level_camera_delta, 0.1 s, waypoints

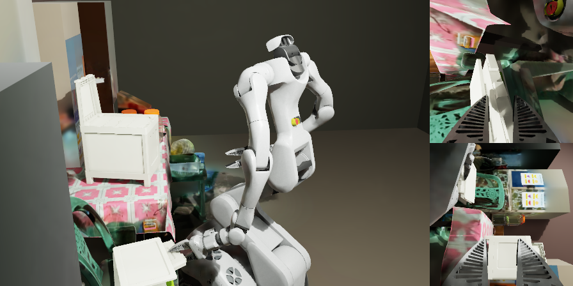R 70 817 1980, -90 0 -44, 0 -100 0, 61. L -180 1100 1547, -82 51 24, 50 86 -12, 51. Base. Camera 945, 0 34 94, 100 0 0

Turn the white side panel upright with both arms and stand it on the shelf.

R501499499500500500501 L510480500497501499459
